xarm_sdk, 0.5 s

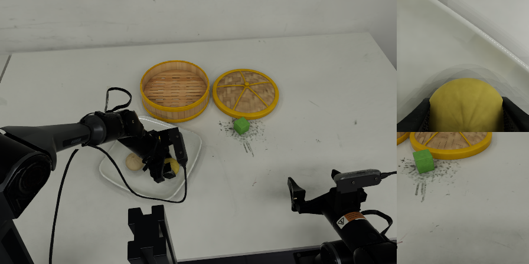R 167 -286 120, 91 8 -41, 9 -100 0, 100. L 285 41 29, 3 -39 -92, -99 -11 2, 45. Camera -114 4 721, 59 -6 -81, -10 -99 0
right.set_servo_cartesian([166.6, -286.4, 119.7, 180.0, -65.6, 4.9])
right.set_gripper_position(850)
left.set_servo_cartesian([284.7, 41.0, 29.4, 178.8, -23.0, -83.2])
left.set_gripper_position(385)

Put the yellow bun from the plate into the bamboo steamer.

right.set_servo_cartesian([185.7, -276.0, 154.3, 176.4, -57.2, 12.0])
right.set_gripper_position(509)
left.set_servo_cartesian([323.3, 36.5, 74.6, 179.6, -24.3, -76.7])
left.set_gripper_position(1)
